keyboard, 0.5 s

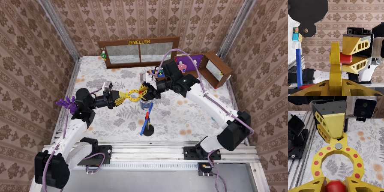R -39 644 394, -89 45 -4, -5 0 100, 18. L -128 667 390, 97 0 24, -1 -100 3, 10. Camera 947, -3 86 50, 100 4 0

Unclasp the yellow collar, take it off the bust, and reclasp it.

R> f6 s4 k1 l1 z18 L> r8 w1 i1 x10
